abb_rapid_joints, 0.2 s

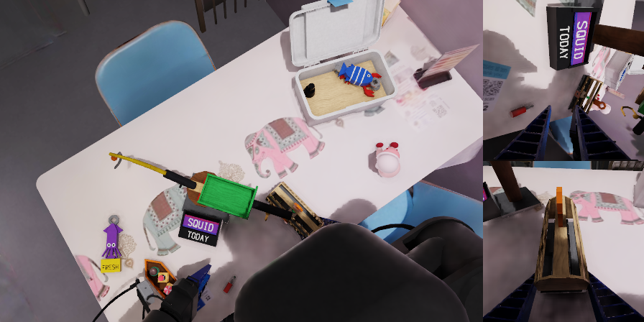R joints 62 -16 23 -114 6 -15 -88, 121 -177 32, 85 15 -50, 17 -99 0, 64. L joints 22 62 -26 -132 74 28 40, 177 105 94, 31 -70 -64, 48 -46 74, 35. Camera 174 7 1014, 20 -13 -97, -55 -83 0
T_ROB_R: MoveAbsJ [61.6,-15.8,22.6,-113.7,6.4,-15.2,-88.0], vmax, fine, tool0;
T_ROB_R: g_MoveTo 63.9;
T_ROB_L: MoveAbsJ [22.0,62.1,-25.7,-131.5,74.5,28.5,39.6], vmax, fine, tool0;
T_ROB_L: g_MoveTo 35.4;

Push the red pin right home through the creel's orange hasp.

T_ROB_R: MoveAbsJ [61.6,-15.9,22.6,-113.8,6.4,-15.1,-88.0], vmax, fine, tool0;
T_ROB_R: g_MoveTo 50.2;
T_ROB_L: MoveAbsJ [23.1,60.8,-22.0,-132.6,71.9,34.7,20.3], vmax, fine, tool0;
